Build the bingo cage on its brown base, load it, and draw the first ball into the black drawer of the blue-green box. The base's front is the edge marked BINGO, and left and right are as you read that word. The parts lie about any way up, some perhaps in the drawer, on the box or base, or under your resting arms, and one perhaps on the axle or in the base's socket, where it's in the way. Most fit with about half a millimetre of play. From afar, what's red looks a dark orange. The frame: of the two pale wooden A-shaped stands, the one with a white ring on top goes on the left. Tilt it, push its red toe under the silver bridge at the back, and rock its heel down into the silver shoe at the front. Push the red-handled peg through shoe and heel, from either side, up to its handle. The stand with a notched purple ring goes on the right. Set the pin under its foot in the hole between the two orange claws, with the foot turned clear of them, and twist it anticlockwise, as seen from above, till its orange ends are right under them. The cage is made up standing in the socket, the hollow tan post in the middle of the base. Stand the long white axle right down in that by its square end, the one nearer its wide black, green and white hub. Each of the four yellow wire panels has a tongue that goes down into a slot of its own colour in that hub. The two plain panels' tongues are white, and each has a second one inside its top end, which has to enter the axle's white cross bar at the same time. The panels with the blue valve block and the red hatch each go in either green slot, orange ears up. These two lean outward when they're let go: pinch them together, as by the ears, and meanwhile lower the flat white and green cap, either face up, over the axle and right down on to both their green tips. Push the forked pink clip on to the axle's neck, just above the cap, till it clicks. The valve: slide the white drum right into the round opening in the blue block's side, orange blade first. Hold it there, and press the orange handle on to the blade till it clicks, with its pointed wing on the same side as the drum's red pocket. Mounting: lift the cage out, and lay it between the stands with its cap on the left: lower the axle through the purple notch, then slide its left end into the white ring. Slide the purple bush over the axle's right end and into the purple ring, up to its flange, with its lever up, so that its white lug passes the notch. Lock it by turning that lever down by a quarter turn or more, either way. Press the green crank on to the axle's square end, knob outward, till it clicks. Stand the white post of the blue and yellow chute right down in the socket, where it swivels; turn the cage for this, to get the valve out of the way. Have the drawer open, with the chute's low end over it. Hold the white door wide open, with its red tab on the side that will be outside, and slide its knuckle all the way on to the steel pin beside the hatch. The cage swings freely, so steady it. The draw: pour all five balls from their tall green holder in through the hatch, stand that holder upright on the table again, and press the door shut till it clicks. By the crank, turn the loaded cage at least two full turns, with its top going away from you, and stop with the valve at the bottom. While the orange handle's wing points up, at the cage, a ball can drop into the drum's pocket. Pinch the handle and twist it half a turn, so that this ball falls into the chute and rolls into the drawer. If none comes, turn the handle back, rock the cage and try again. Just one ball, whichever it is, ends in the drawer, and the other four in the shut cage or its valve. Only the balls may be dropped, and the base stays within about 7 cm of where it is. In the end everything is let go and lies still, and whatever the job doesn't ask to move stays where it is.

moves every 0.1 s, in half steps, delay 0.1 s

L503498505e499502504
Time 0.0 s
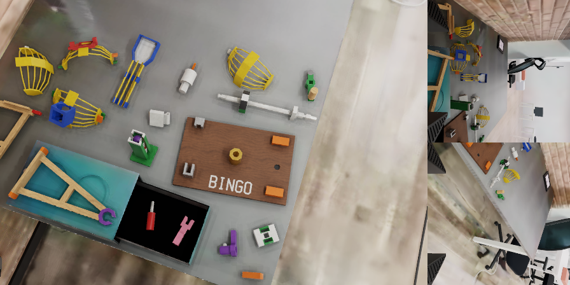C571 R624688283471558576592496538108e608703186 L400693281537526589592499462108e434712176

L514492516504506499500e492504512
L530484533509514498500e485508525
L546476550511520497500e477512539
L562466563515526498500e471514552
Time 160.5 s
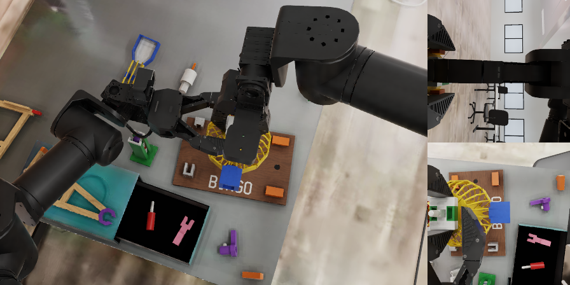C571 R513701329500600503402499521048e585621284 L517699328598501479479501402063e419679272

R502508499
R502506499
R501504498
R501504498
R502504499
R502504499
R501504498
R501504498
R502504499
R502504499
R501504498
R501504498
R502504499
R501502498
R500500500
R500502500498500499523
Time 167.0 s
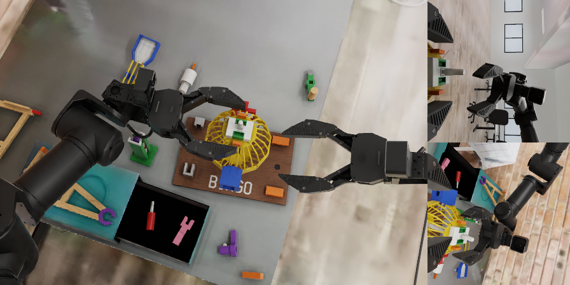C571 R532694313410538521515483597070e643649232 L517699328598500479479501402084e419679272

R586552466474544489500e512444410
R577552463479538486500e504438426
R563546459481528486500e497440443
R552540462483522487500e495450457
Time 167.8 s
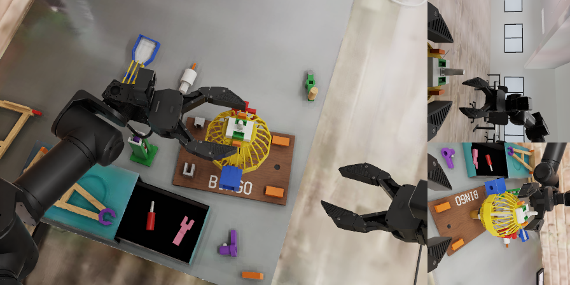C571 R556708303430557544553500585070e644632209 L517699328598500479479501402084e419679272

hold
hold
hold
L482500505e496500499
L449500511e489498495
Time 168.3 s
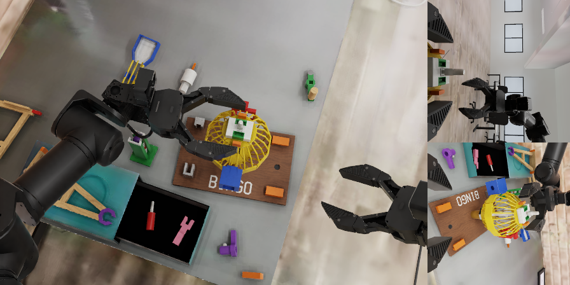C571 R556709302430557544553500585070e644632209 L516699328598500479479501402084e418679272

L439500517e485496494
L466500511e493498496
L493500502
hold
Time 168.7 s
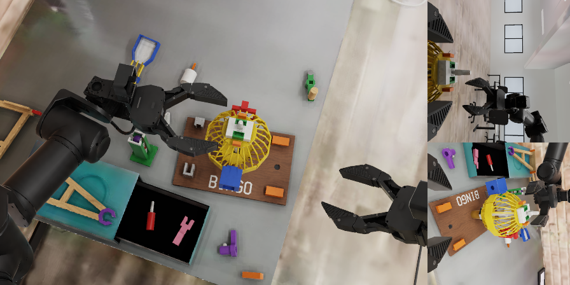C571 R556709302430557544553500585070e644632209 L508698330598500479479501402084e417679271

hold
hold
hold
L500500500500500500460
L500500500500500500460
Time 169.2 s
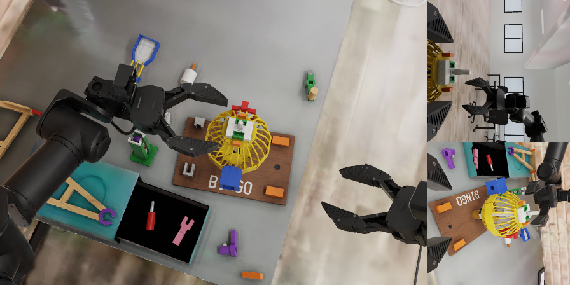C571 R556709302430557544553500585070e644632209 L508698330598500479479501402081e417679271

L500500500500500500460
L500500500500500500469
L500500500500500500482
L500500500500500500490
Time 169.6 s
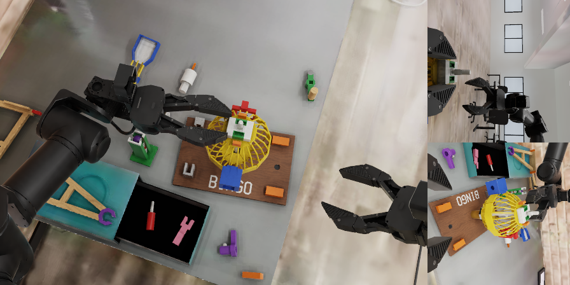C571 R556709302430557544553500585070e644632209 L508698330598500479479501402038e417679271

L500500500500500500492
L500500500500500500492
L500500500500500500492
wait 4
L495494505498498499490e494496498
L482478520494490500490e477484494
L462454539487480501490e453468483
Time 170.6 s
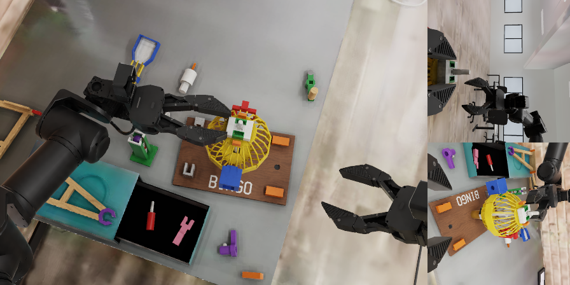C571 R556709302430557544553500585070e644632209 L508698330598500480480499402037e415678270

L440428554483470502490e431452471
L417408568481460501490e415436456
L408384562480456499490e408426442
L411370538480456499490e409422425
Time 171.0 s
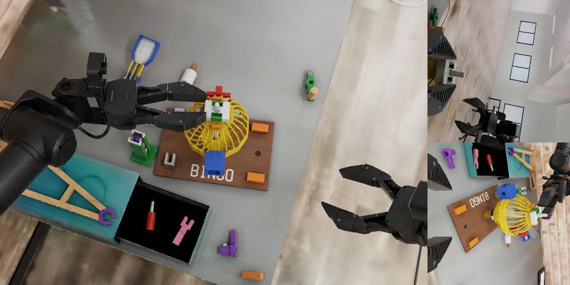C571 R556709302430557544553500585070e644632209 L495695339600506500501483401038e403671264

L500500500500500500490
L500500500500500500490
L518550497474490505500
L478486506496492501500
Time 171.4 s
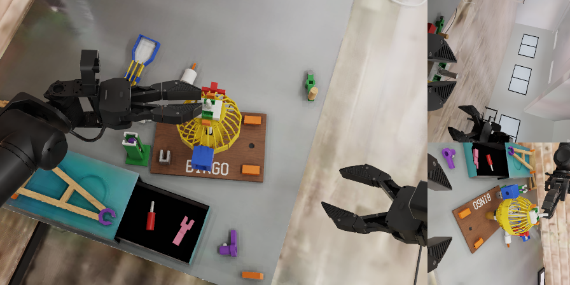C571 R556709302430557544553500585070e644632209 L493693341599508509511474404028e400668262

L505492497
L502500501
hold
hold
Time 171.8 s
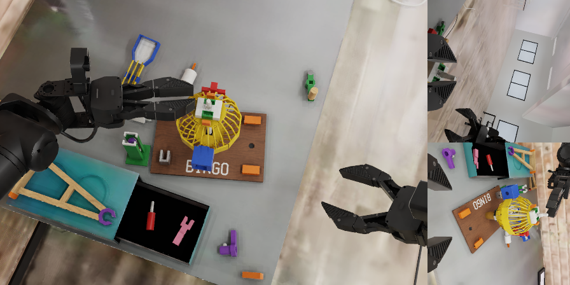C571 R556709302430557544553500585070e644632209 L491692342599508510512474404028e398666260

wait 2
R500500500500500500491
R500500500500500500491
R500500500500500500493
hold
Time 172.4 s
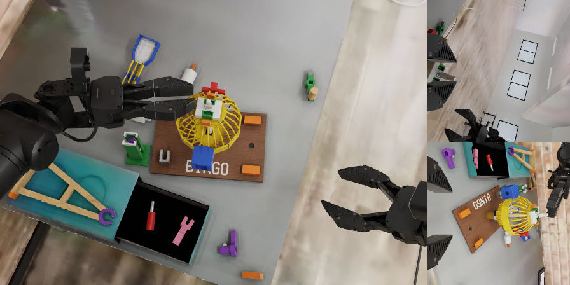C571 R556709302430557544553500585063e644632209 L491691342599508510512474404028e398666260

hold
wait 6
R495494509503496503500e502510507
R480480528512484508500e507534521
R460466547523468513500e508562546
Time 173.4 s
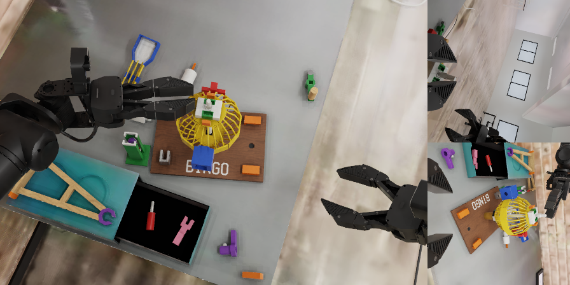C571 R555708303428555543550499586061e645634211 L491692342599508510512474404028e398666260

R444460553532454513500e503578571
R436472543535442508500e494578596
R434492528536432495500e481562613
R448516515534430482500e471540621
